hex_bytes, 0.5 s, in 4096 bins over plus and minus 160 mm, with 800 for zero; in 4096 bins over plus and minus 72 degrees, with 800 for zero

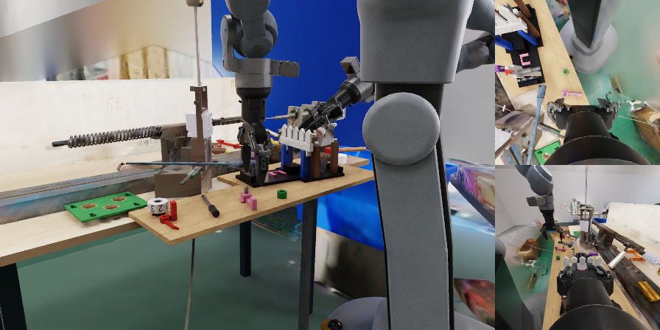R 154 165 1045, -76 50 -42, -48 1 88, 29. L 12 226 772, 0 100 -1, 29 -1 -96, 103. Camera 307, 0 25 97, 100 0 0

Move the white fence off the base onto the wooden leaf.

8067F58AD800800800C70800800800800800800000
